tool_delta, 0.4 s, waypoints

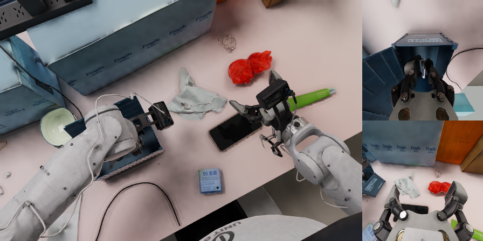R 174 739 220, -57 28 77, 80 -1 59, 120. L -125 842 92, 9 99 5, 44 1 -90, 10. Camera 919, 0 98 17, 100 0 0

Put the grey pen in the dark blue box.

L498504525499500500490
